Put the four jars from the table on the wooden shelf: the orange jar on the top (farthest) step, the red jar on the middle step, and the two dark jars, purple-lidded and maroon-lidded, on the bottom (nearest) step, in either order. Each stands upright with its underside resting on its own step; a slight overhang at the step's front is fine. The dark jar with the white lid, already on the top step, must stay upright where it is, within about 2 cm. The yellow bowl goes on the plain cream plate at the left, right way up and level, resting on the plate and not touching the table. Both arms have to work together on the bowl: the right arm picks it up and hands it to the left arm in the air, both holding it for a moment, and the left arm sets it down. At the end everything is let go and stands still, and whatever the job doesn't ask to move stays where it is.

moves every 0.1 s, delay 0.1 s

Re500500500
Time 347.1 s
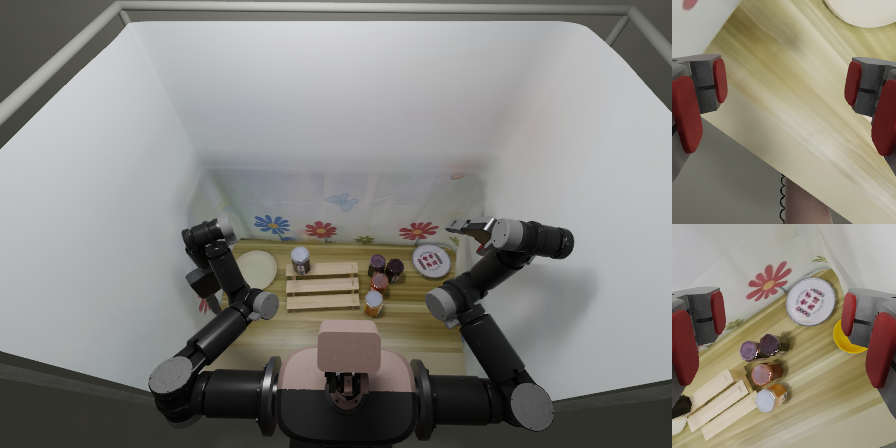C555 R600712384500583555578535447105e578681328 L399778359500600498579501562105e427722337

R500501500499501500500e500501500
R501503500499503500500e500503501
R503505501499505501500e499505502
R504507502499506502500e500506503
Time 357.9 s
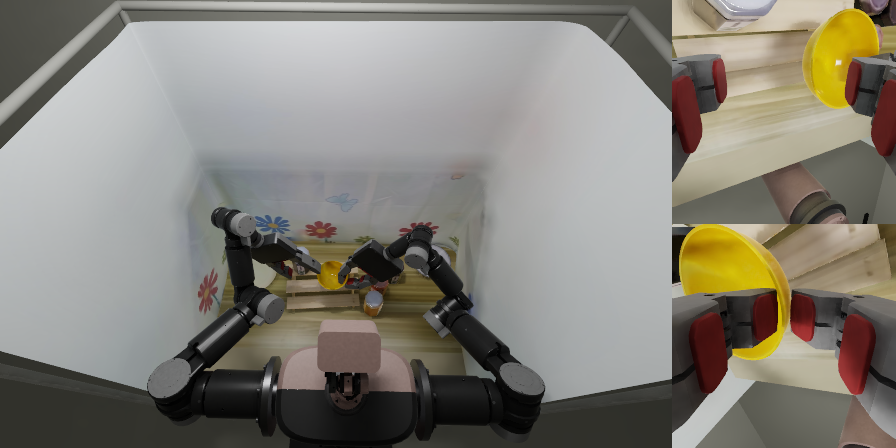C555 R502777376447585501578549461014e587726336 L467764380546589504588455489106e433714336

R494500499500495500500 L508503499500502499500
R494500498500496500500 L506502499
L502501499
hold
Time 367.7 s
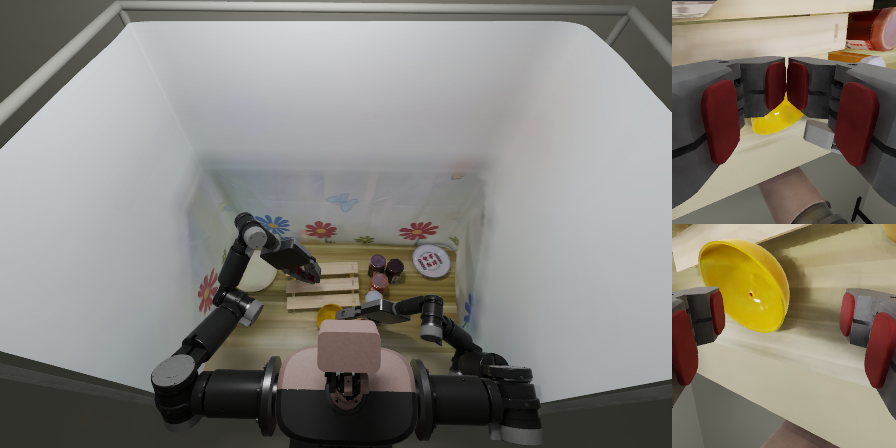C555 R509810349443581512581558491106e602767309 L476783381547588494588453491014e412727341

hold
hold
hold
hold
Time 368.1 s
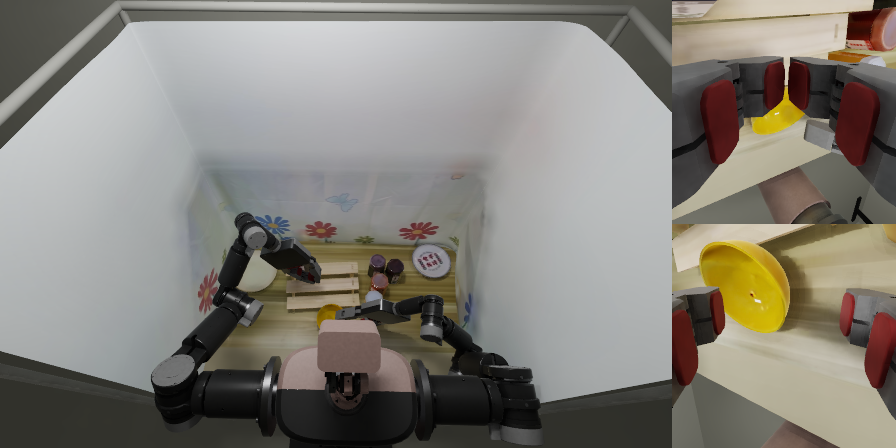C555 R509809349443581513581558491106e602767309 L476783381547588494588453491014e412727341

hold
hold
hold
hold
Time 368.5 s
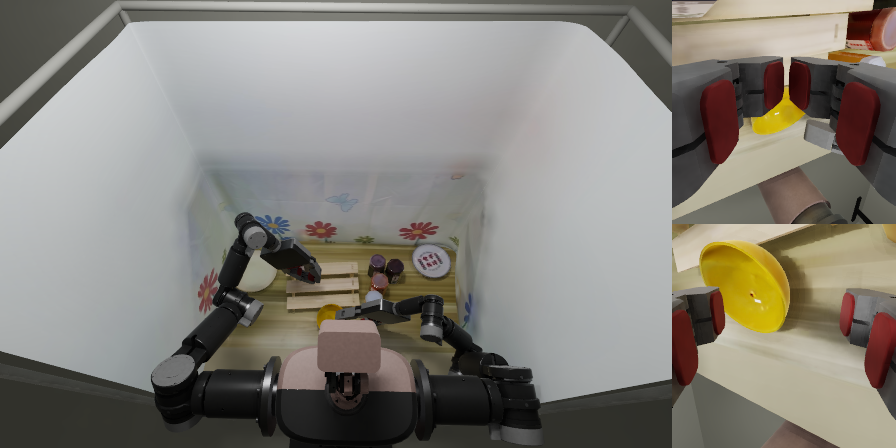C555 R509809349443581513581558491106e602767309 L476783381547588494588453491016e412727341

hold
hold
hold
hold
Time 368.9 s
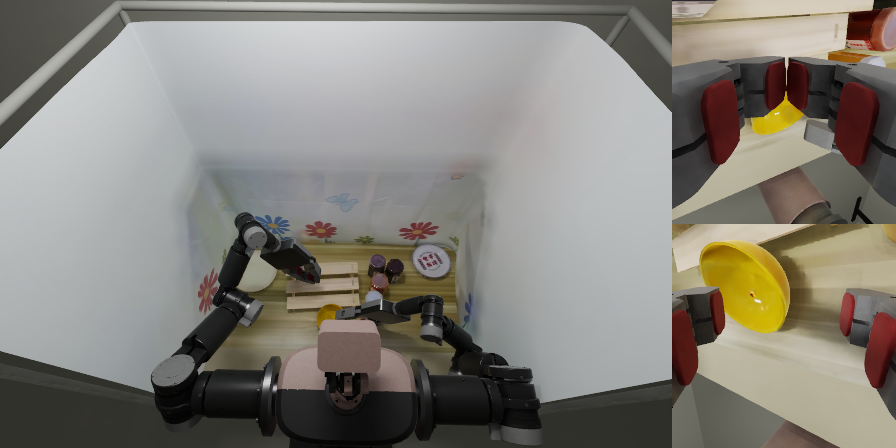C555 R509809349443581513581558491106e602767309 L476783381547588494588453491014e412727341

hold
hold
hold
hold
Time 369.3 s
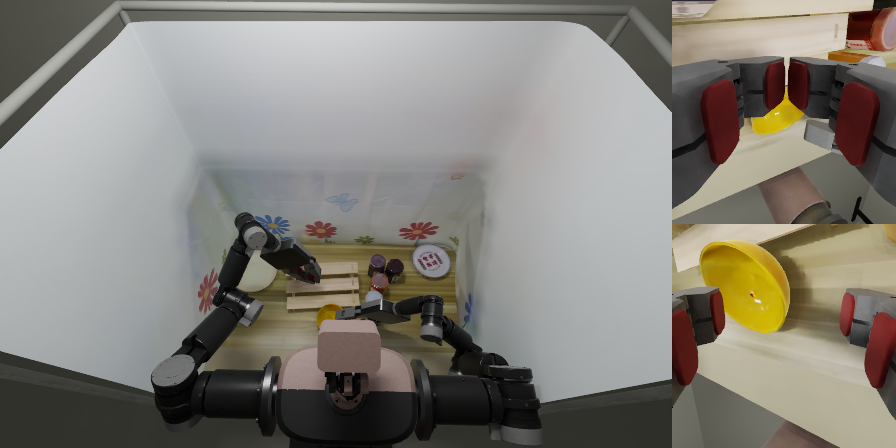C555 R509809349443581513581558491106e602767309 L476783381547588494588453491014e412727341

hold
hold
hold
hold
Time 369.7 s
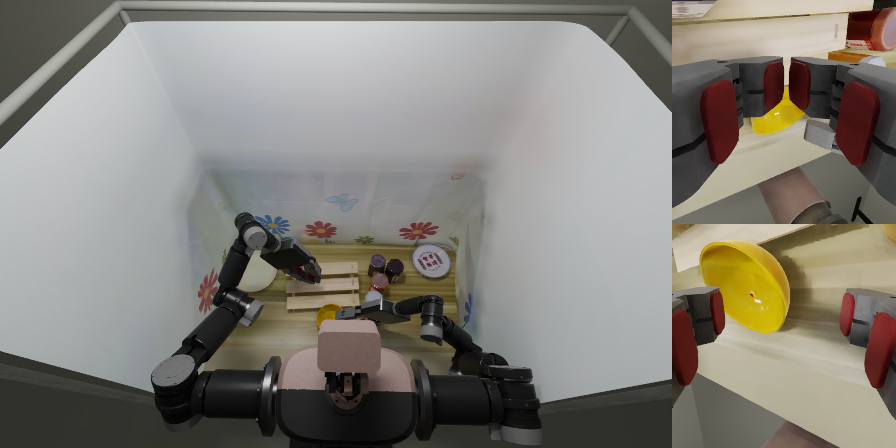C555 R509809349443581513581558491106e602767309 L476783381547588494588453491016e412727341

hold
hold
hold
hold
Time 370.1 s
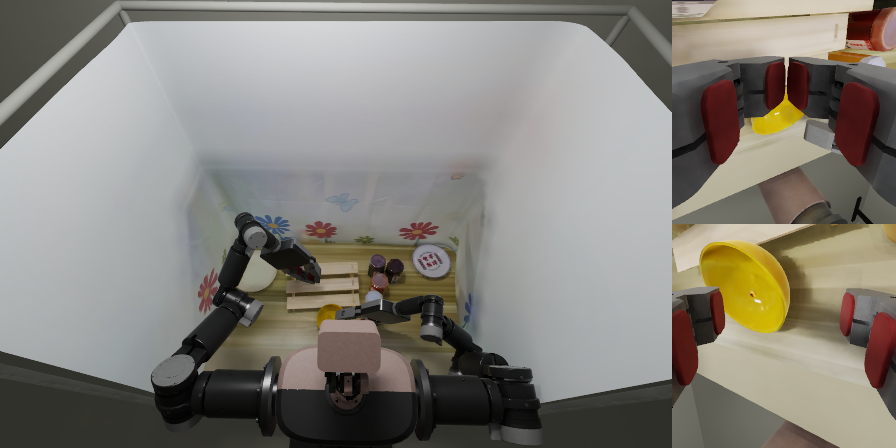C555 R509809349443581513581558491106e602767309 L476783381547588494588453491015e412727341

hold
hold
hold
hold
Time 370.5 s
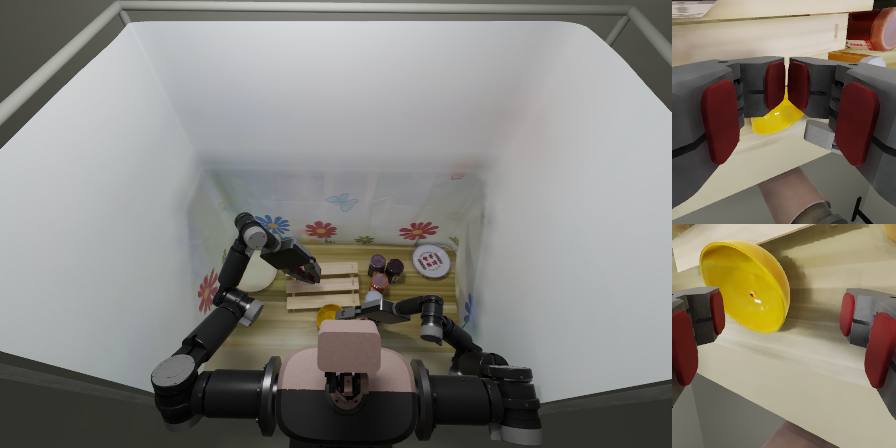C555 R509809349443581513581558491106e602767309 L476783381547588494588453491014e412727341

hold
hold
hold
hold
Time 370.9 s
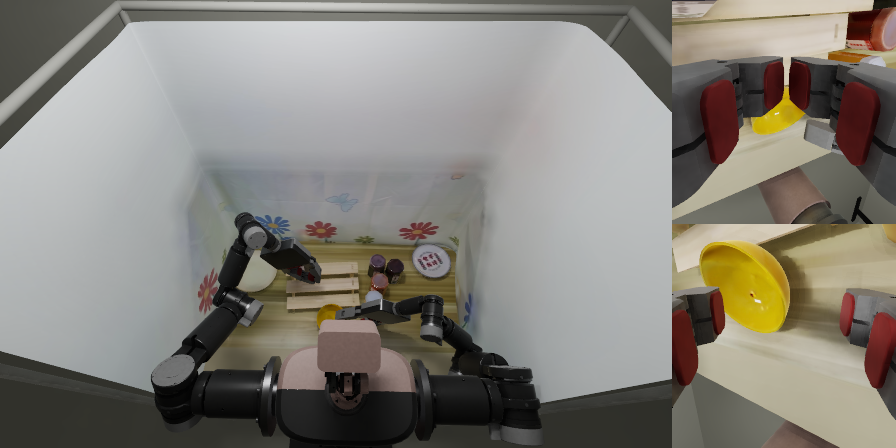C555 R509809349443581513581558491106e602767309 L476783381547588494588453491016e412727341

R498502502503500499460
R496504502506500498460
R493509503507500497467e482510485
R491513503507500497463e477512480
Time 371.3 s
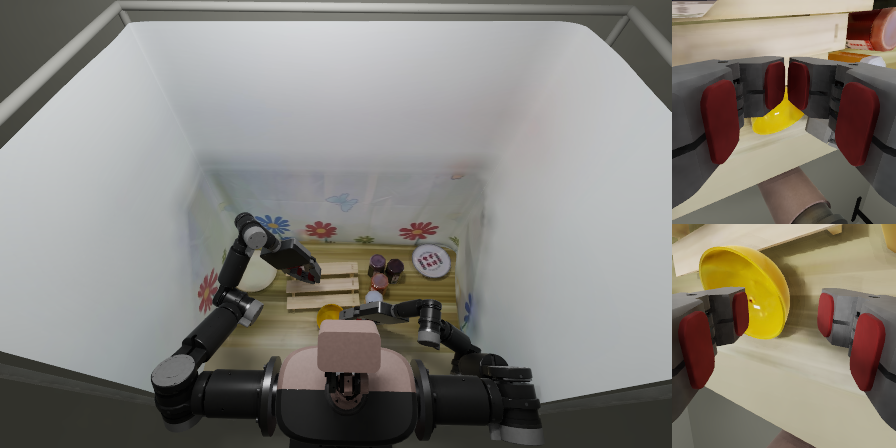C555 R508811351445582518582557494047e601768307 L476783381547588494588453491015e412727341

R488516502505500498500
R488518503503499498500
R491515503e484506485
R493512502e481507481
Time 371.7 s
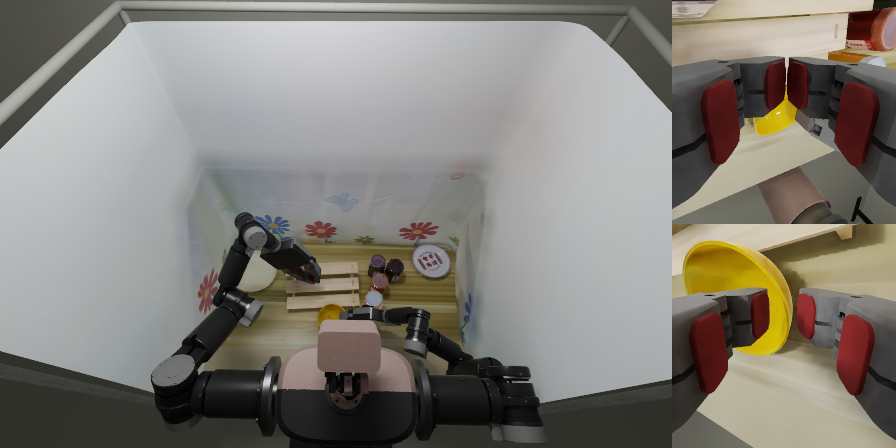C555 R504817353448582523584554498030e595771301 L476783381547588494588453491014e412727341

R494507501
R497504500
R499502500500500500491e487503488
R500500500500500500490e483503485
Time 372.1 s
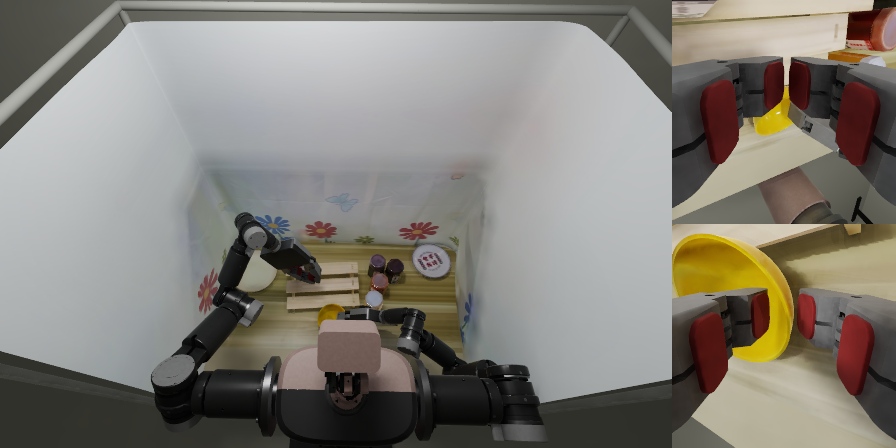C555 R502820353448582523584554499026e590773296 L476783381547588494588453491015e412727341

R498499499499501501493
R500500499500500500494
hold
R501500500e487501490
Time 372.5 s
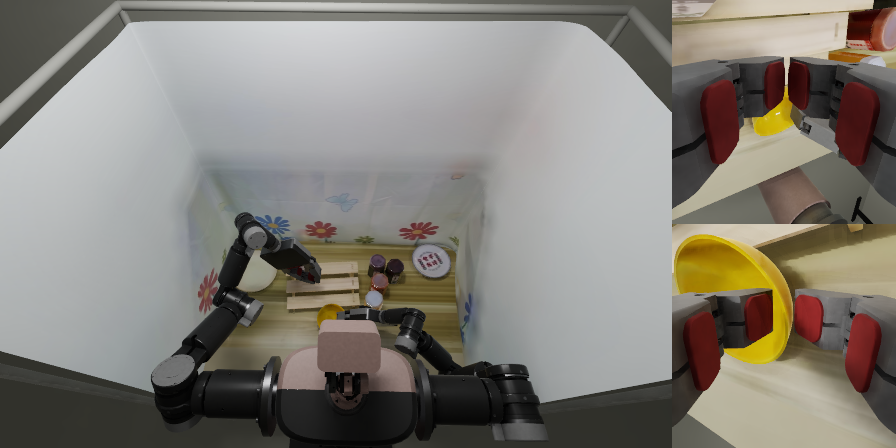C555 R502820353448582523584554498013e586773293 L476783381547588494588453491015e412727341

Re485500489
R499499499
R500497499498500500500
R500495498497500500500
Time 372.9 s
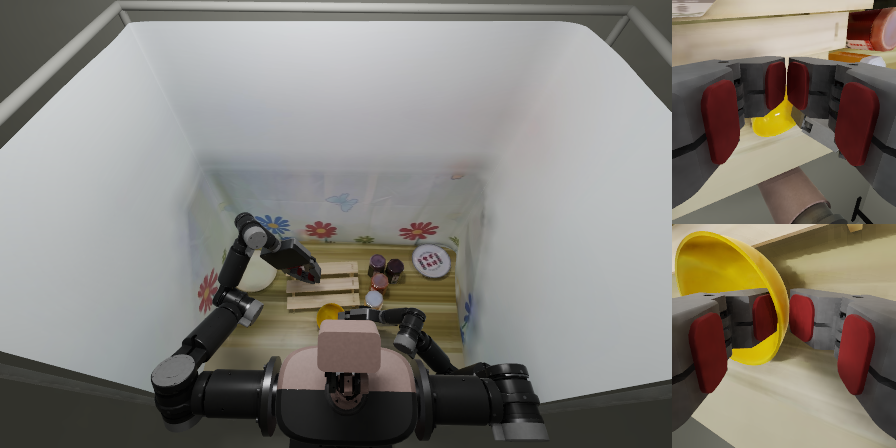C555 R502820353448582523584554498014e583773292 L476783381547588494588453491014e412727341

R499488497493500500500
R498485494490500500500
R495481494487499500500
R492478494485499500500
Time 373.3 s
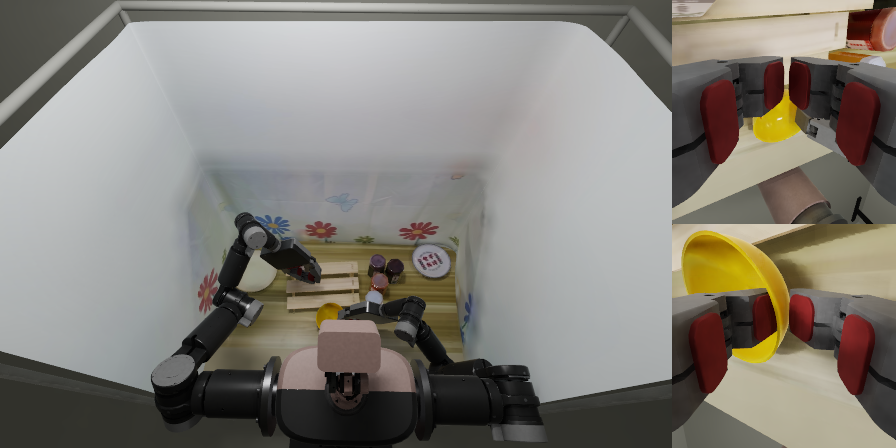C555 R502816351448585512584553491014e579768300 L476783381547588494588453491015e412727341

R488476494483499500500e490468540
R487479495482499500500e499464543
R490482497485499500500
R489484495486498500500
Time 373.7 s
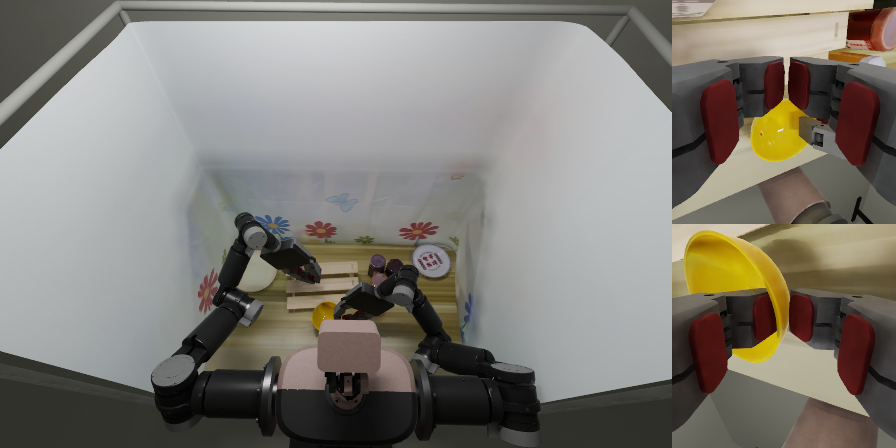C555 R498807349449585490585548478014e575755316 L476783381547588494588453491015e412727341

R490488494490498501500
R494495493494498501500e509486515
R495497495497498501500e510493510
R499500496
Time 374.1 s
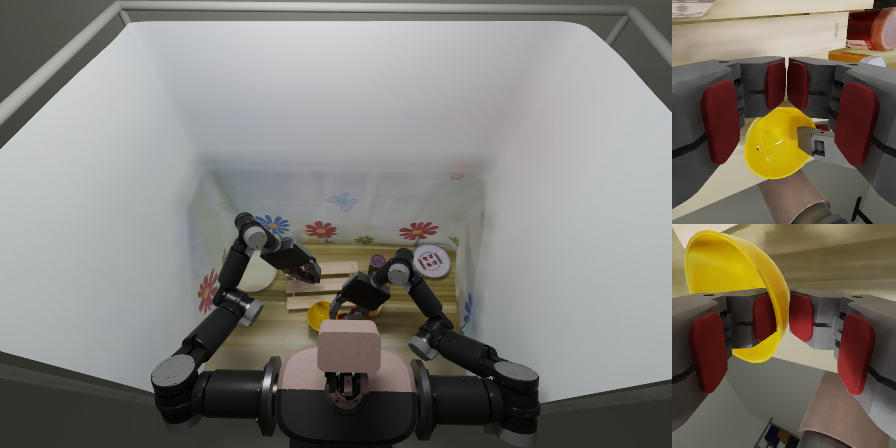C555 R495802348447582479584546471014e576745324 L476783381547588494588453491014e412727341

R497500495
R497500495
R497500495
R497500494
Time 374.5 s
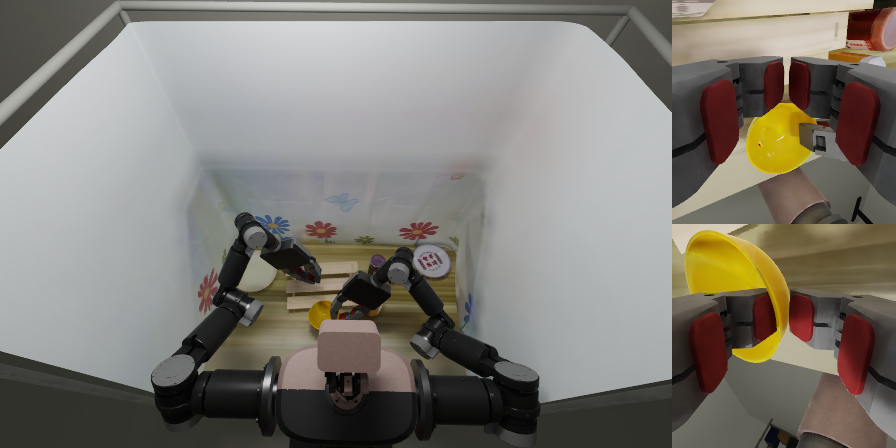C555 R495803349448583479584546471014e577745325 L476783381547588494588453491015e412727341

R498500496
R499500498
hold
hold
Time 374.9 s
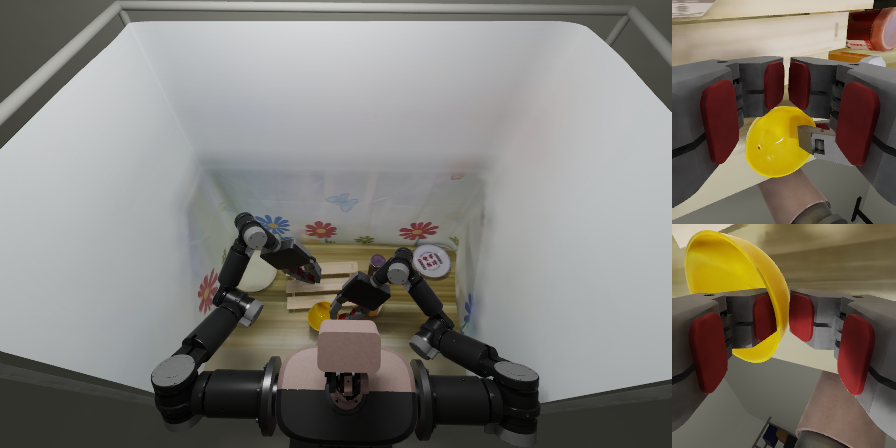C555 R495803348448582478584546472014e576745324 L476783381547588494588453491016e412727341

hold
hold
hold
hold
hold
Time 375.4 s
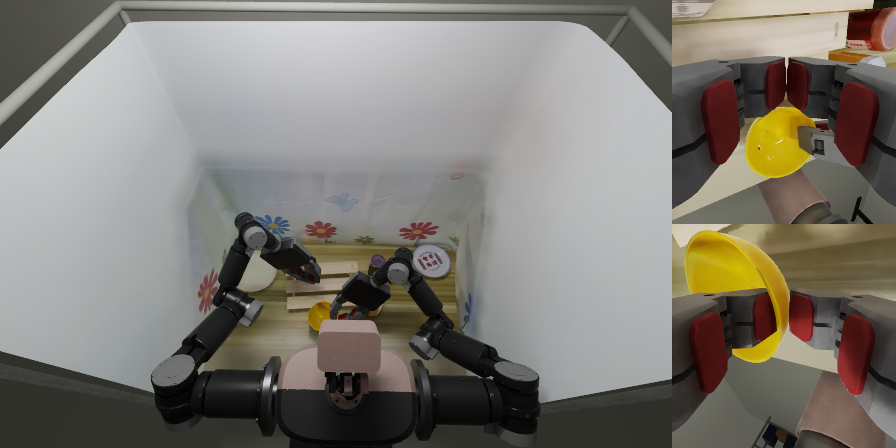C555 R495803347448582478584546472014e576745324 L476783381547588494588453491014e412727341

hold
hold
hold
hold
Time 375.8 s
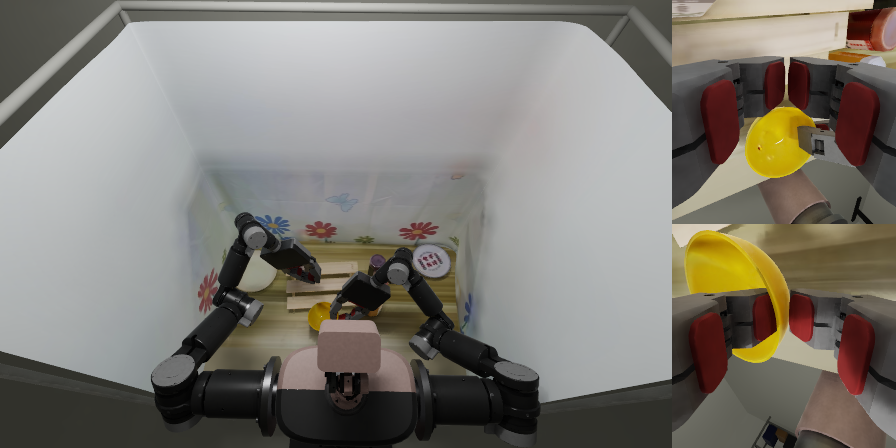C555 R495803347448582478584546472014e576745324 L476783381547588494588453491014e412727341

hold
hold
hold
hold
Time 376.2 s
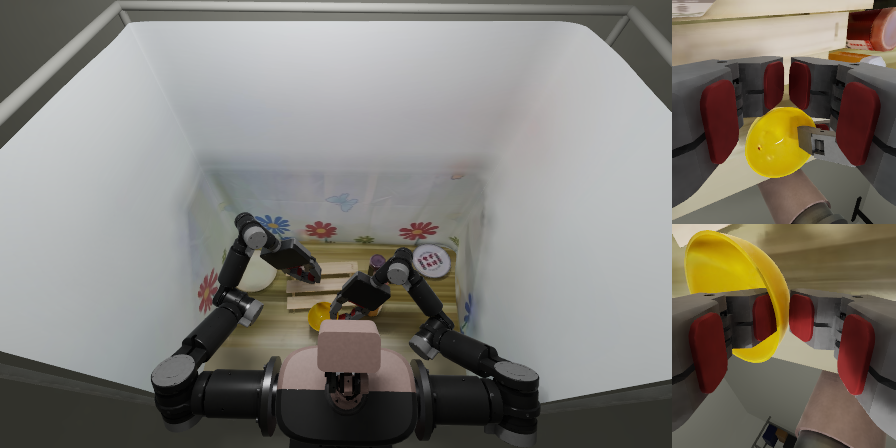C555 R495803347448582478584546472014e576745324 L476783381547588494588453491015e412727341

hold
hold
hold
hold
hold
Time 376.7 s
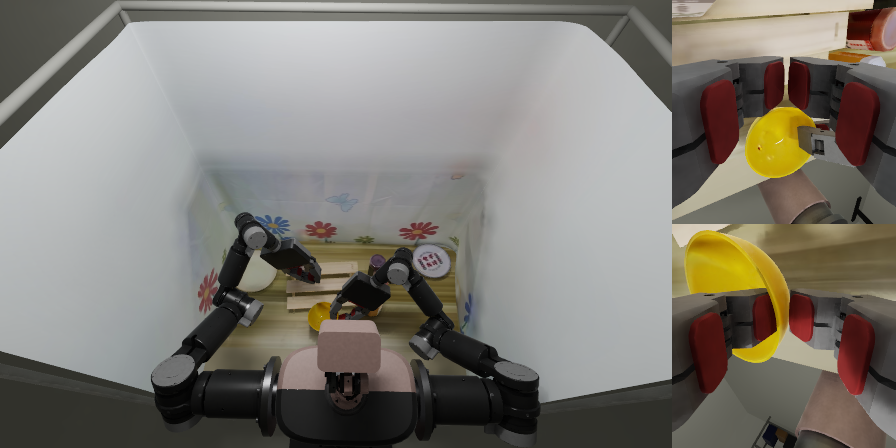C555 R495803347448582478584546472014e576745324 L476783381547588494588453491015e412727341

hold
hold
hold
hold
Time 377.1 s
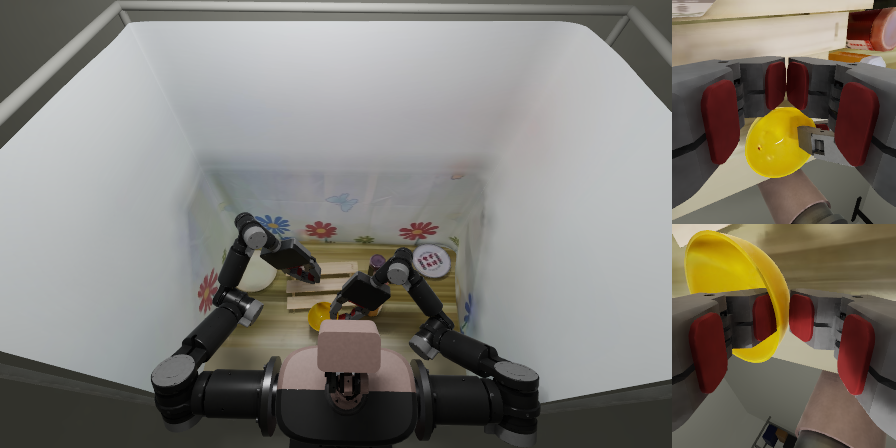C555 R495803347448582478584546472014e576745324 L476783381547588494588453491014e412727341

hold
hold
hold
hold
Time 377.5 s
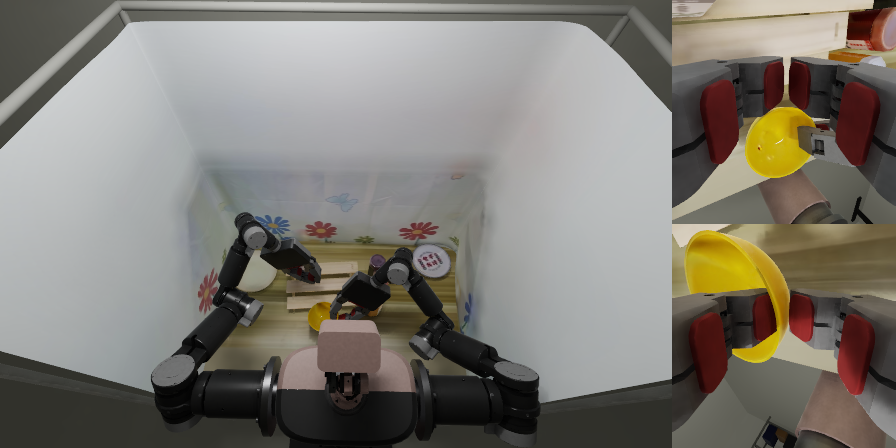C555 R495803347448582478584546472014e576745324 L476783381547588494588453491015e412727341

hold
hold
hold
hold
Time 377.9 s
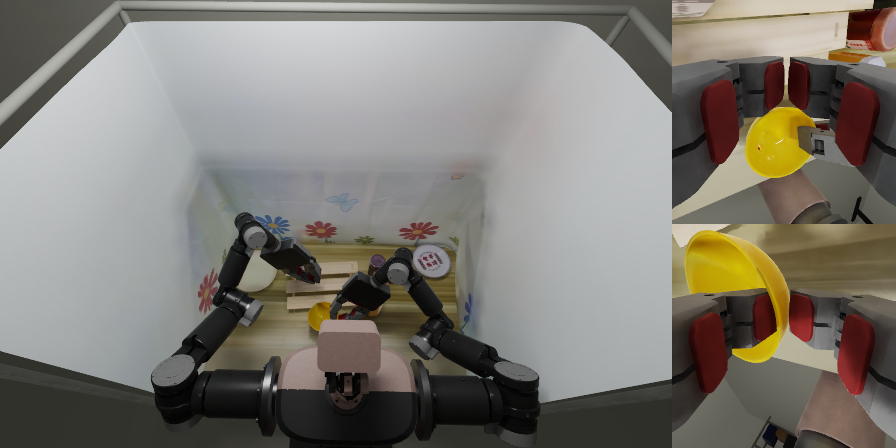C555 R495803347448582478584546472014e576745324 L476783381547588494588453491015e412727341

hold
hold
hold
hold
hold
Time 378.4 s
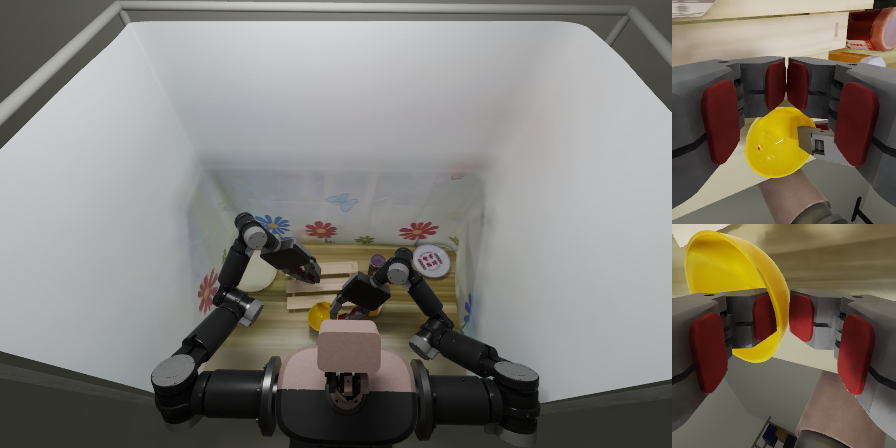C555 R495803347448582478584546472014e576745324 L476783381547588494588453491014e412727341

hold
hold
hold
hold
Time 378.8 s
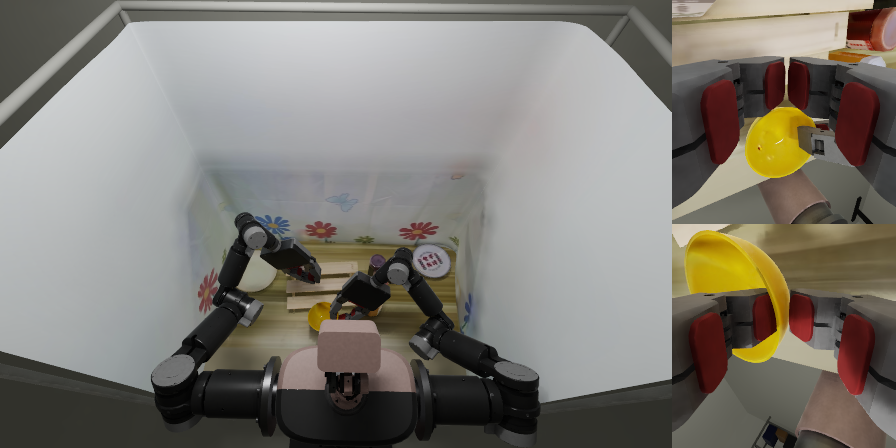C555 R495803347448582478584546472014e576745324 L476783381547588494588453491014e412727341

hold
hold
hold
hold
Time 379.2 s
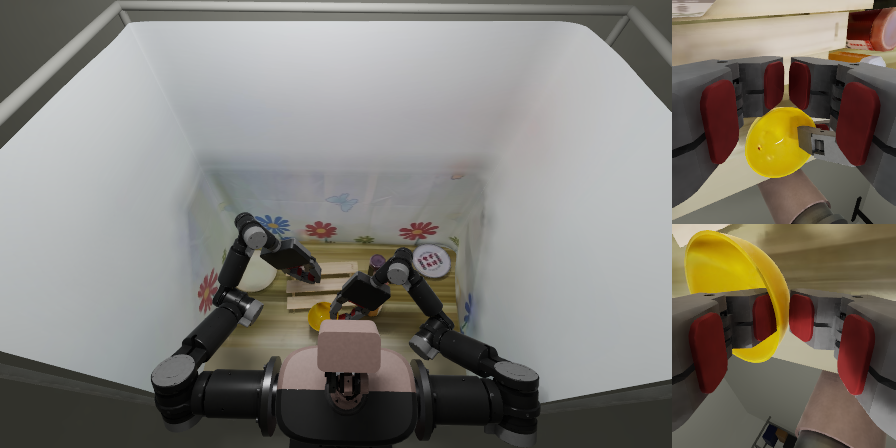C555 R495803347448582478584546472014e576745324 L476783381547588494588453491016e412727341

hold
hold
hold
hold
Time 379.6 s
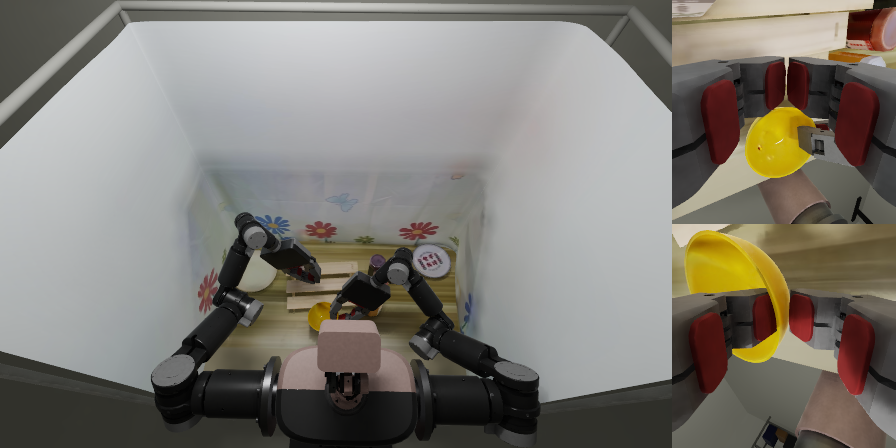C555 R495803347448582478584546472014e576745324 L476783381547588494588453491015e412727341

hold
hold
hold
hold
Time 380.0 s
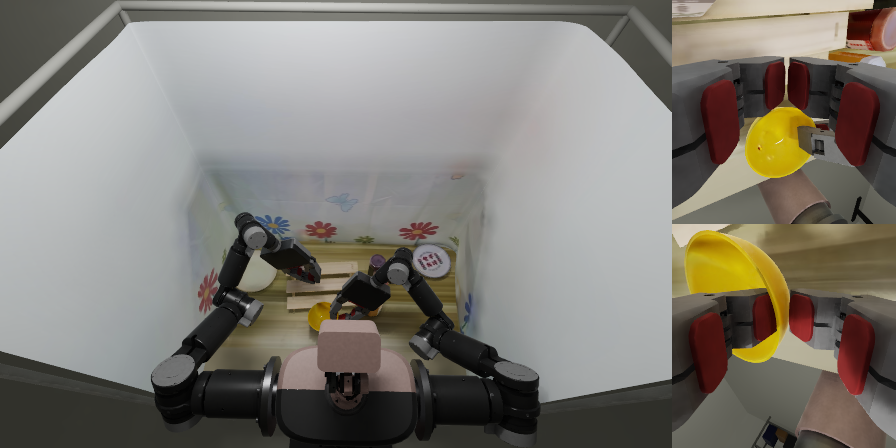C555 R495803347448582478584546472014e576745324 L476783381547588494588453491014e412727341

hold
hold
hold
hold
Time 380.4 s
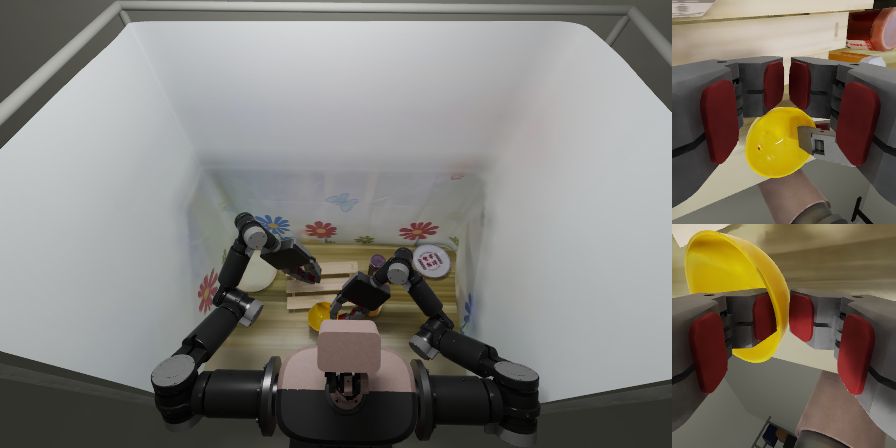C555 R495803347448582478584546472014e576745324 L476783381547588494588453491016e412727341

hold
hold
hold
hold
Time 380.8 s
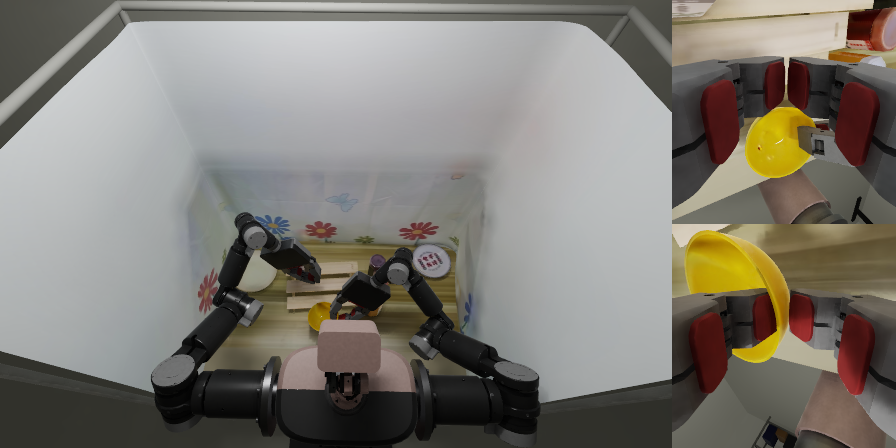C555 R495803347448582478584546472014e576745324 L476783381547588494588453491015e412727341

hold
hold
hold
hold
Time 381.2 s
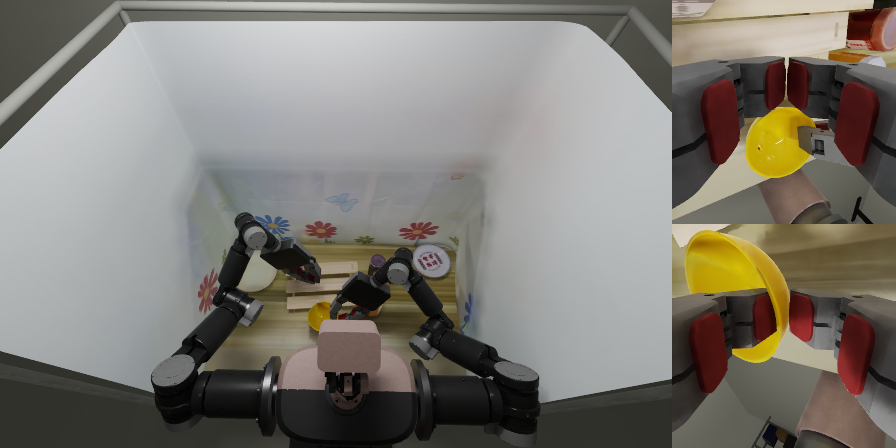C555 R495803347448582478584546472014e576745324 L476783381547588494588453491014e412727341

hold
hold
hold
hold
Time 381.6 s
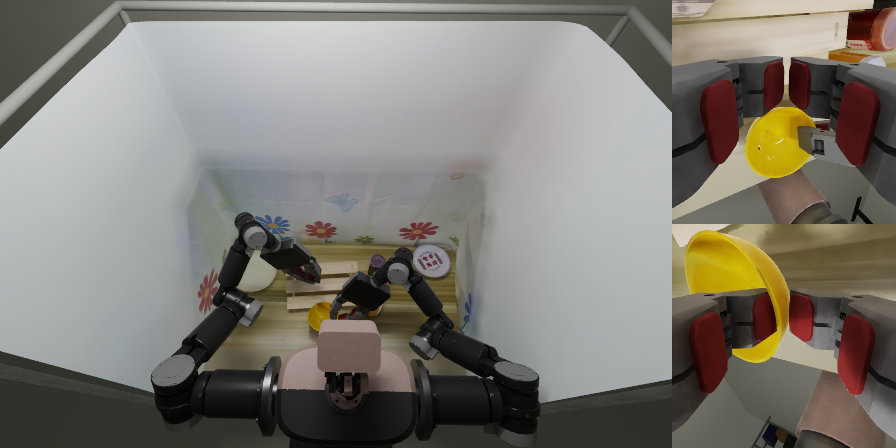C555 R495803347448582478584546472014e576745324 L476783381547588494588453491015e412727341

hold
hold
hold
hold
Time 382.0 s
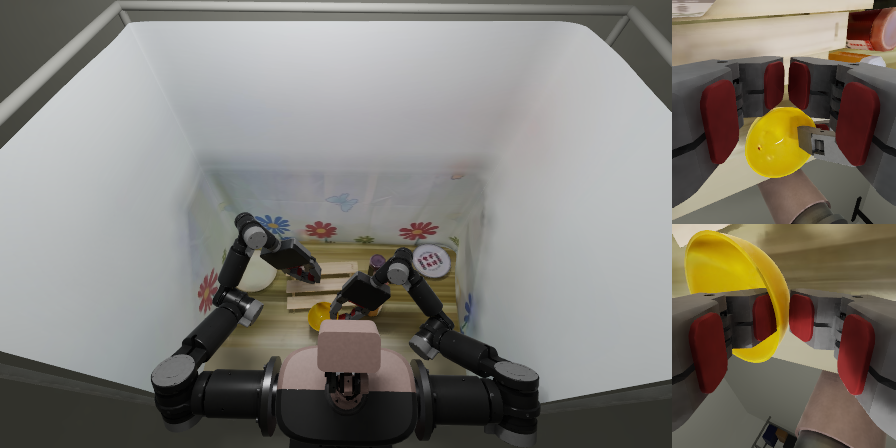C555 R495803347448582478584546472014e576745324 L476783381547588494588453491016e412727341

hold
R499501500502501502500 L495500494499503500540
R498501500504503503500 L490500488499505500540
R496500500506505504500 L485504475499508500540
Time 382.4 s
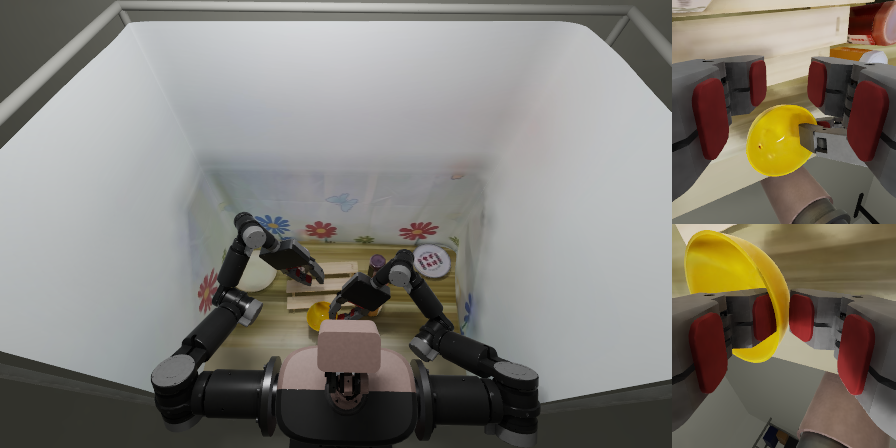C555 R494802347446582481583549473014e577748322 L475782379547588493587453488049e411728341

R496502499507505506500e524526488 L482508463498511500540
R497502499506504505500e528521493 L484513459497511501533
R501503500505503503500 L487515460498510501516
R500502499503502502500 L493514469499507500500
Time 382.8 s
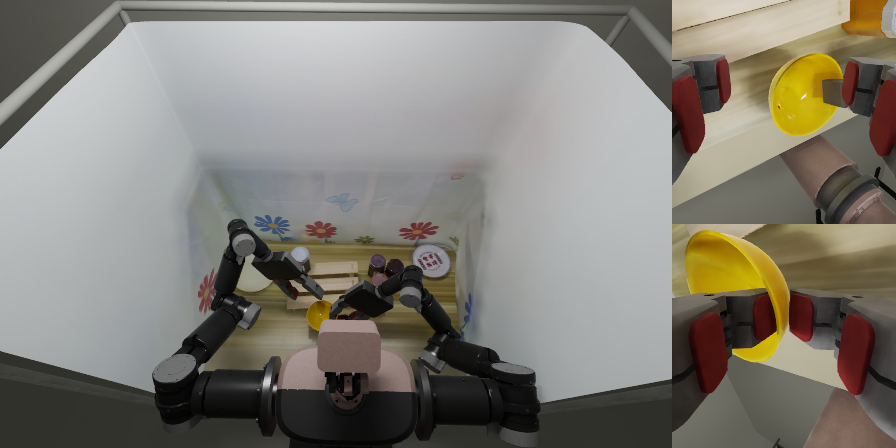C555 R493803347440579492578556472014e584757318 L467786364544588483585453477104e409734339

L498512481499504500500e507515492
Re506498505 L499506491e507507496
Re506497505 L501501497
hold
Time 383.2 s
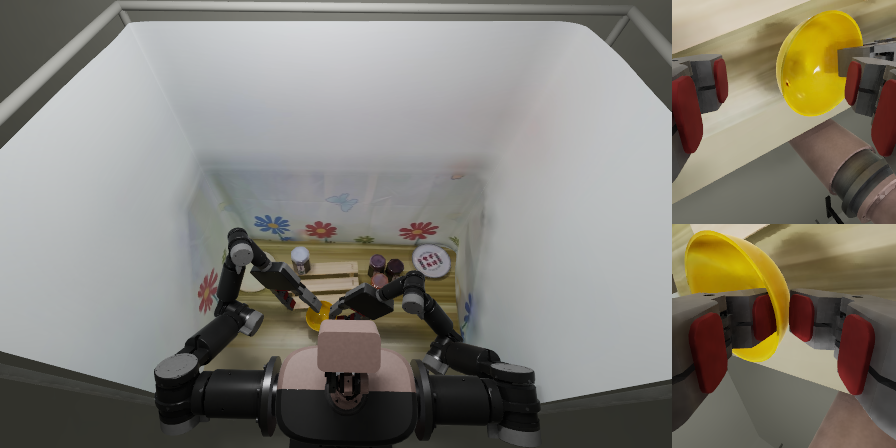C555 R493803347438579494577558472014e586759316 L466790356542588479584453473106e410740336

hold
hold
hold
L501503500500500500460
L501507499501500501460
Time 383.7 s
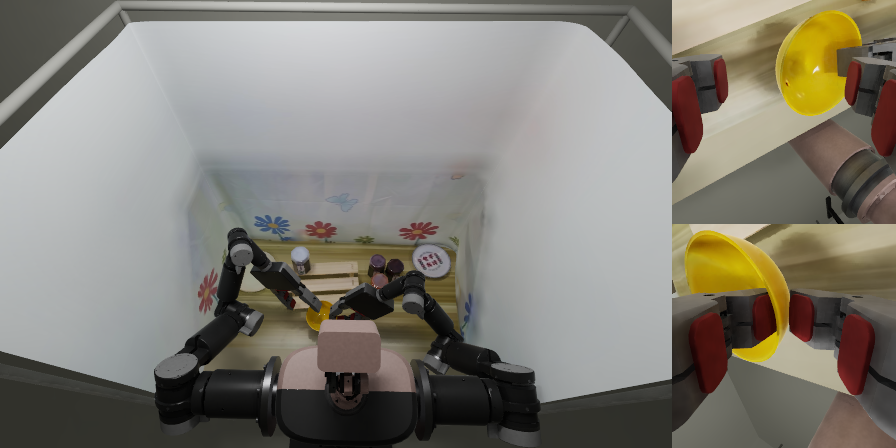C555 R493804347439579494577558472014e586759316 L466791356542588479584453473087e410741336

L503512497501500502465
L505517496501500502469
L507518496
L508519496
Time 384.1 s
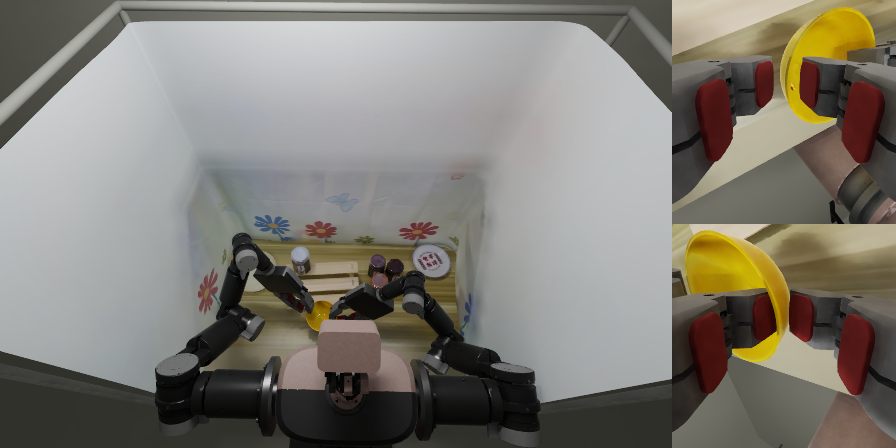C555 R493804347439579494577558472014e586759316 L467796355541589481585455472030e411744334

L506515496
L505512496
L503507498
L501504499500500501505
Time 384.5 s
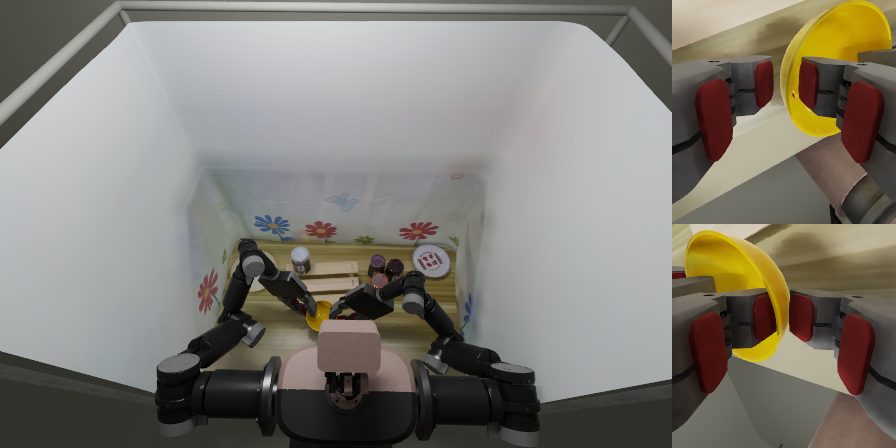C555 R493804347439579494577558472014e586759316 L470802354541589481585455472030e412748331

hold
hold
L500500500500500500493
L500500500500500500494
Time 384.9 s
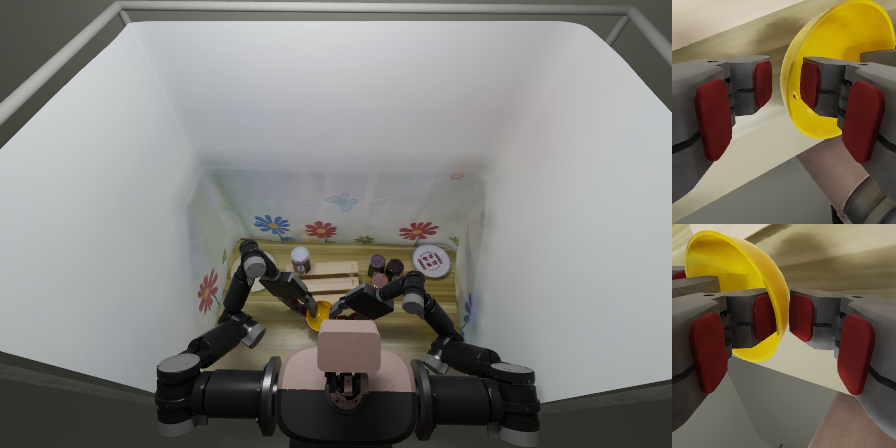C555 R493804347439579494577558472014e586759316 L470802354540590481585456472025e412748331

L500500500500500500496
L500499500500500500494
hold
hold
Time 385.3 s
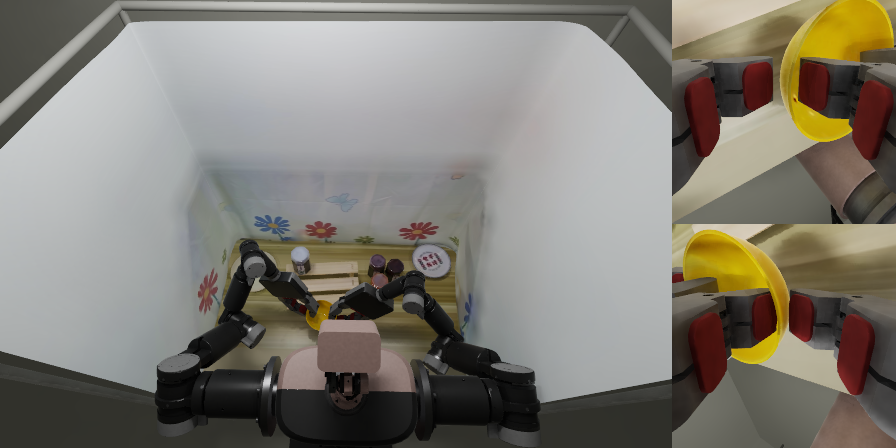C555 R492803348438578495576558471014e587759316 L470803354540590481585456472014e412748331

hold
hold
hold
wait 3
R500499500500500500517
